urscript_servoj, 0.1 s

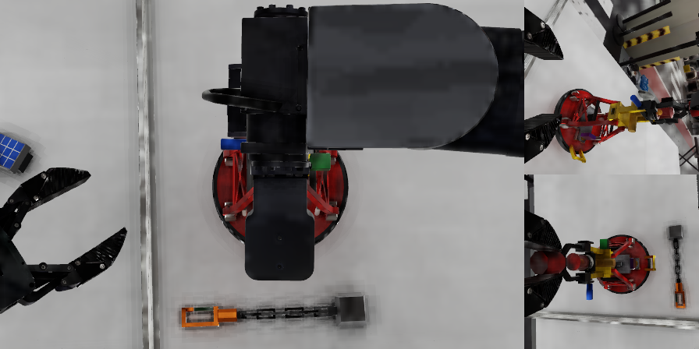R joints -100 -28 100 -107 16 -4 81, 451 -29 337, 27 -6 -96, 10 99 -3, 25. L joints -12 71 -51 -107 35 -11 -13, 408 168 200, 51 -74 -43, -86 -48 -19, 64. Camera 203 11 1071, 25 -2 -97, -8 -100 0
servoj([-1.7411, -0.4925, 1.7472, -1.8593, 0.2766, -0.0687, 1.4161]) # right
rq_move(190) # right
servoj([-0.2079, 1.2414, -0.8819, -1.8674, 0.6184, -0.1854, -0.2305]) # left
rq_move(91) # left

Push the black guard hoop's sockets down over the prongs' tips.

servoj([-1.7340, -0.4907, 1.7527, -1.8554, 0.2832, -0.0688, 1.4087]) # right
rq_move(255) # right
rq_move(89) # left
